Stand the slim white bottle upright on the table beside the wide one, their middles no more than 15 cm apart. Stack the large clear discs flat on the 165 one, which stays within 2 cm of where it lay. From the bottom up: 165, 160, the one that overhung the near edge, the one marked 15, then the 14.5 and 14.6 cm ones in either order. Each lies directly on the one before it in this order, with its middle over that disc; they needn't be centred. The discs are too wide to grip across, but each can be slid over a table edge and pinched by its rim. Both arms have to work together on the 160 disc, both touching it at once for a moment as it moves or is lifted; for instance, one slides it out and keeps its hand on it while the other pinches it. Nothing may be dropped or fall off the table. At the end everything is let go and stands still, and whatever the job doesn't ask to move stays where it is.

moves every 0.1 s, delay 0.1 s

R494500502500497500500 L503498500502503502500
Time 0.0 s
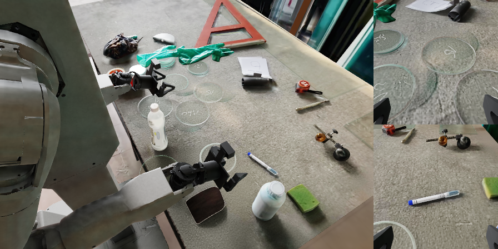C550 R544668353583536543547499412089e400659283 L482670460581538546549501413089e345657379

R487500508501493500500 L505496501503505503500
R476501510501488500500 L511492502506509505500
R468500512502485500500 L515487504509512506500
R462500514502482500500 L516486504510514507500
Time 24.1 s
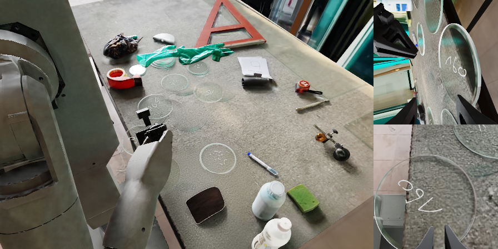C550 R463684393468574559588500547010e453655257 L426682403589531468471595511038e334592487

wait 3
R496505506 L500507499499500497500
R492510512 L501513499498500494500
R487512517 L501525498496500490500
R488511518 L501530496494500486500
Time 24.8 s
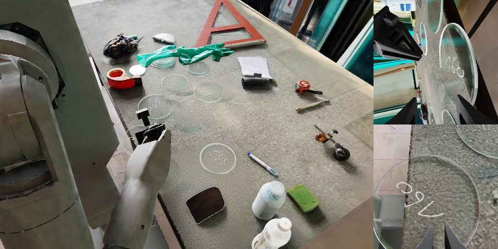C550 R461687396468574559588501547010e452657259 L426685404591524467478597509038e334596485

R494513511 L504535494494500486500
R499514504 L508533492494500487500
R500510500e490502503 L509519495497499492500
R500508499e490502502 L515509495499499496493e497520485
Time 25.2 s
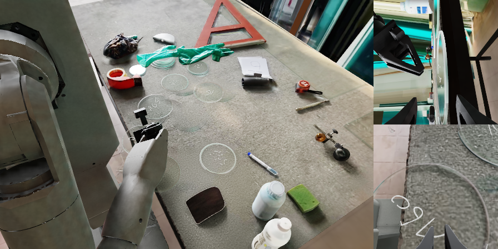C550 R459691400468574559588500547010e450659263 L426697401594504465496600501038e336612479

R498508499 L517502494499500498493e495513488
R496506501 L512504494
R497506499 L509504491
R497505500 L509500492
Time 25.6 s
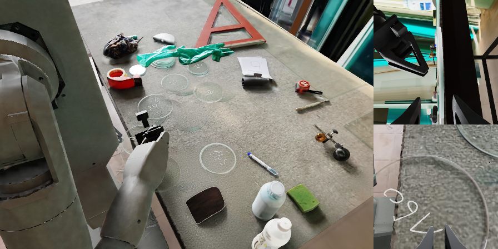C550 R460694400469574559588500547010e448659263 L433699400594500467500600500031e336618475

R497504500 L511499496
R497503500 L511499498e496505493
R498502500e491502502 L508498499e494504493
R498505499e490502502 L502499498500500500469
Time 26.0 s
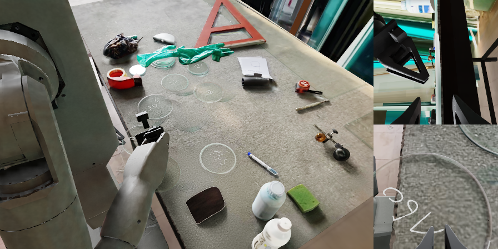C550 R460695400469574559588500547010e447659263 L437699399594500466500600501031e336619473

R496506500 L496501496499500501469
R497507499 L498500497499500500483
R498507499 L501498499500500499495
R498505499 L502498500500500499495
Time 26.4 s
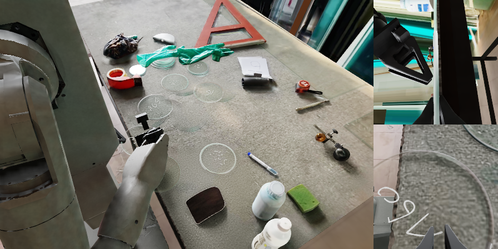C550 R459697400468574559588500547010e445659263 L436699398594501467499600501005e335620472

R498503500 L501498500500500500495e495500496
R498502500 Le495500496
R498502499 L498500498
R499502499
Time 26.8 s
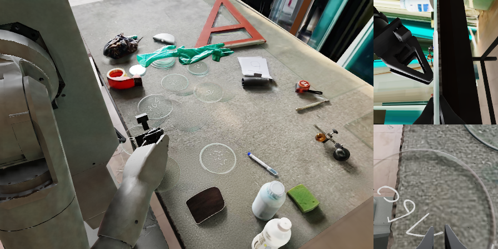C550 R459698400468574559588500547010e445660263 L436699399594501467499600501005e334620472

R499502499
R499502499
R499502499
hold
hold
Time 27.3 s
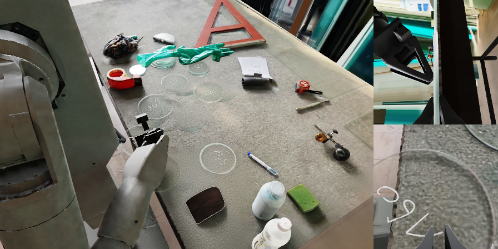C550 R459698400468574560588500547010e445659263 L436699399594501467499600501005e334620471

R500503499
R500504499
R500504500
R500504500
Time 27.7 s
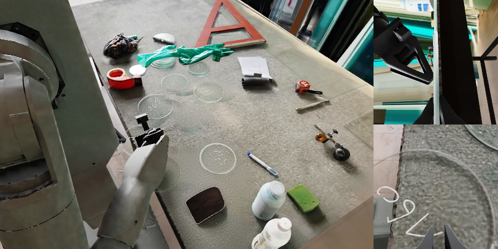C550 R459698400468573560588500547010e444659263 L436699399594501467499600501005e334620471

R500504499
R500504499
R500504499
R500504499
R500504499
R500504499
R500504500
R500504499
R500504499
R500504499
R500504499
R498503499 L498499499
R496502498 L496500498
R493502497 L494499498
R490502496 L491499497
R487502496 L489499497e490498494
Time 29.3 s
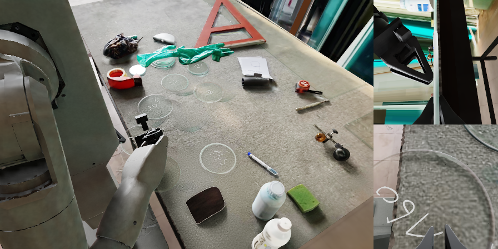C550 R458698400469573560589499547010e444659263 L436699398594501467499600501005e333620471

R486502495 L488499497e489497493
R487501496 L486501495
R488501495 L489500496
R496493492 L495499499
